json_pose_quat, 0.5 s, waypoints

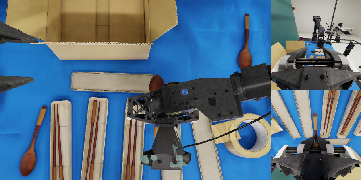R -60 -53 75, 0 3 -100, 2 100 3, 6. L -3 180 298, -1 -100 -1, -100 1 3, 61. Camera -135 12 681, 21 -2 -98, 1 -100 2
{"right": {"position": [-0.060, -0.053, 0.075], "rotation": [0.001, 0.011, 1.000, 0.017], "gripper": 0.006}, "left": {"position": [-0.003, 0.180, 0.298], "rotation": [0.507, 0.510, -0.497, 0.485], "gripper": 0.061}}

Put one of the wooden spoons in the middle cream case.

{"right": {"position": [-0.129, 0.076, 0.079], "rotation": [-0.002, 0.024, 0.999, 0.035], "gripper": 0.000}, "left": {"position": [-0.003, 0.179, 0.299], "rotation": [0.508, 0.510, -0.497, 0.485]}}
